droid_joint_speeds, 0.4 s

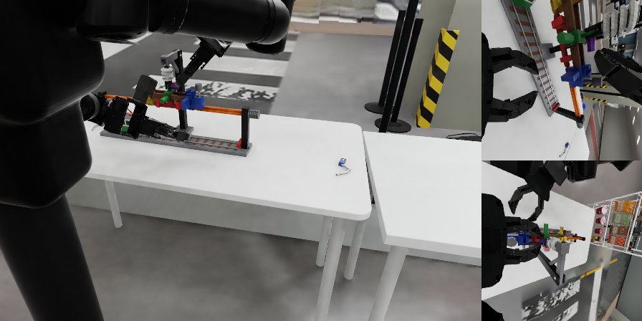R joints -73 -40 82 -79 -35 20 50, 593 -58 227, 19 67 -72, 98 -7 19, 22. L joints -31 22 -69 -92 56 20 36, 518 -85 76, 75 -43 -50, -49 -87 0, 44. Camera -420 -484 559, 84 19 -50, 22 -98 1

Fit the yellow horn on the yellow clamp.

[-0.03, -0.05, -0.01, -0.04, -0.01, 0.01, 0.03, 0.73, 0.00, 0.00, 0.00, 0.00, 0.00, 0.00, 0.00, 0.48]
